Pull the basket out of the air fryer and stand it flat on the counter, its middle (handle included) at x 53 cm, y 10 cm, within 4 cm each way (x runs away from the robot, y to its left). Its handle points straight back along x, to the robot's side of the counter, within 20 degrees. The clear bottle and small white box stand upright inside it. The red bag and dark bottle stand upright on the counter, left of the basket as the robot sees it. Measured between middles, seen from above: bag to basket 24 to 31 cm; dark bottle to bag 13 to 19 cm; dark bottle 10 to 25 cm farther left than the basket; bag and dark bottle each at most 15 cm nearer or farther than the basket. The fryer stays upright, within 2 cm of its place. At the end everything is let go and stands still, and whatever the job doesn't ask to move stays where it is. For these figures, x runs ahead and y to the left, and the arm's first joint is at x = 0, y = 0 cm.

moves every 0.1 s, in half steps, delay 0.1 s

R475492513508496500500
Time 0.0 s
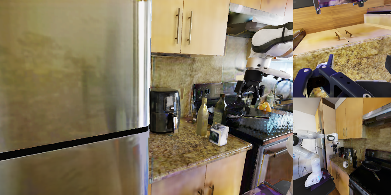C512 R621548424484598491404482478088e654486310

R449484527515492500500
R449484527515492500500
R434480531517490501500
R424476538520490503500
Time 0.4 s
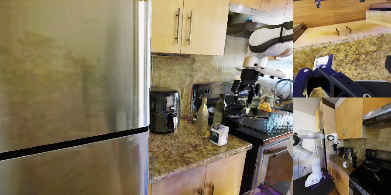C512 R615546427485599497405485473088e654485311

R411472546523490502500
R431478534517492501500
R429476537517492501500
R425472542520492503500
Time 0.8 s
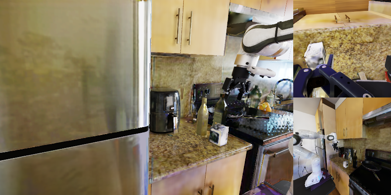C512 R606544432486599507407489465088e654485312

R412466548522490504500
R429472537516494504500
R426470538516492504500
R423468543518492503500
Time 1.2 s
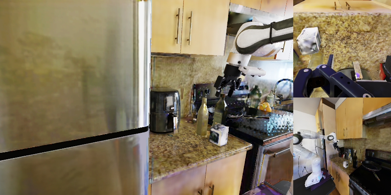C512 R596541437485598516409493460088e653483314

R417466544520490503500
R433474534513494502500
R440476532513494502500
R448478529511496503500
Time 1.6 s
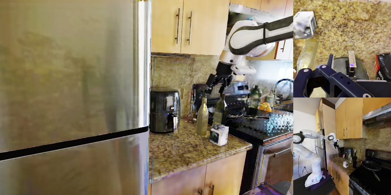C512 R587538442484596524411496455088e652482317

R450478529511496503500
R455478525511496501500
R460480522509496502500
R466482520507498502500
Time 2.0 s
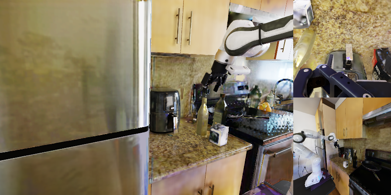C512 R582536444482594528412498452088e651481319

R470484519507498502500
R472484518506498500500
R471484516506498500500
R471484516506498500500
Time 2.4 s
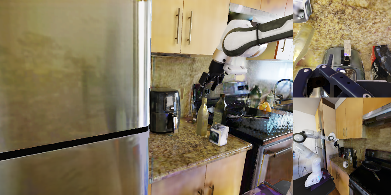C512 R579535446482594530413499451088e650480320

R475486515
R481488514
R487488512
R488488510
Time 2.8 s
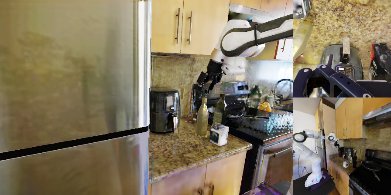C512 R577535447481593531413499450088e650480321

R490488509
R492492509
R495496505
R497498503
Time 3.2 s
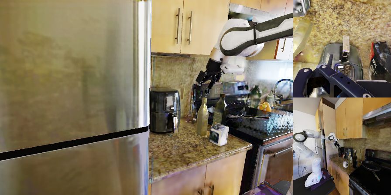C512 R576533448481593532413500450088e649479321

hold
hold
hold
hold
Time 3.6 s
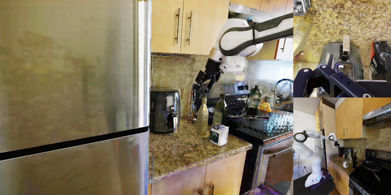C512 R576533448481593532413500450088e649479322

R474504510501500504500
R445506520504500507500
R445508520502500506500
R430512524500502508500
R423512528501502510500
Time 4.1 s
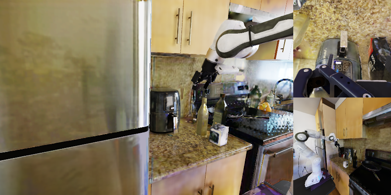C512 R569534450479591535413499450088e647478326

R412510533501502512500
R429508527499500511500
R425508528499500511500
R419508529499502513500
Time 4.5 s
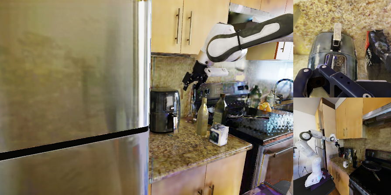C512 R558536455476590537413497451088e643475332

R409508532500502515500
R428508525499502513500
R427510527498502513500
R421508531498502513500
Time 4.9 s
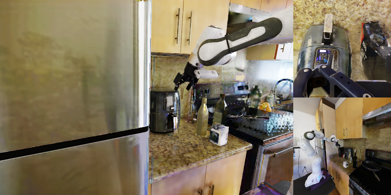C512 R546537459473588539413494451088e638474339

R412508533500502515500
R429506527499500511500
R427508529499500511500
R424508532499502513500
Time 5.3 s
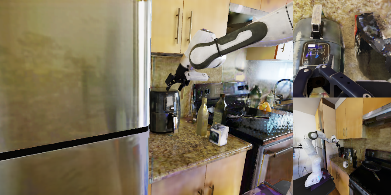C512 R535538462468586540413491452088e633473346

R413506537501502512500
R432506532501502510500
R431508534500502508500
R428508539503502510500
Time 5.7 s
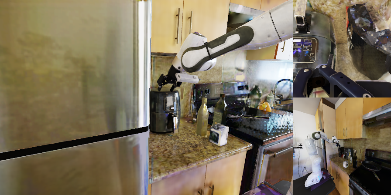C512 R523539466464584541413486452088e627474353

R418506542503502510500
R435506535502502508500
R432506538502502508500
R427506542503502510500
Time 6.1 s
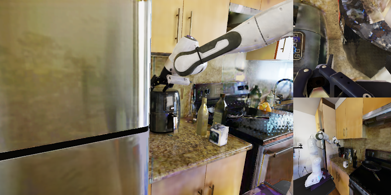C512 R513541470460582542414483452088e622475361

R417506544503504512500
R433506536503502510500
R430506539503502510500
R427504542503502510500
